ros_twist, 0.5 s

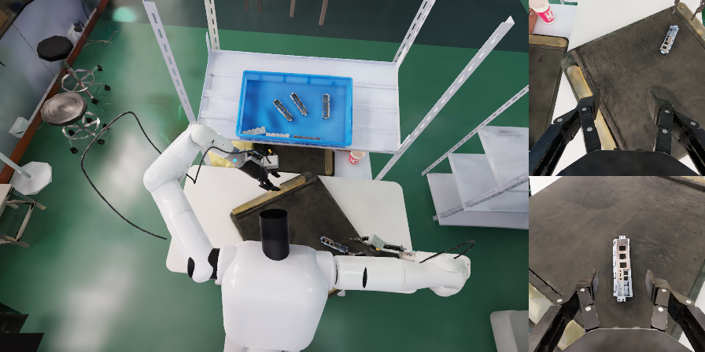R 196 -352 131, 29 72 -62, 92 -40 -4, 60. L 396 -7 327, 1 -66 -75, -100 -3 2, 60. Camera -169 45 1423, 48 1 -88, 6 -100 2

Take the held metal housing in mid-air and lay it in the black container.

right_twist: {linear: {x: 0.000, y: 0.001, z: 0.004}, angular: {x: 0.00, y: 0.00, z: 0.00}}
right_gripper: {position: 0.060}
left_twist: {linear: {x: 0.000, y: 0.000, z: 0.000}, angular: {x: 0.00, y: 0.00, z: 0.00}}
left_gripper: {position: 0.061}
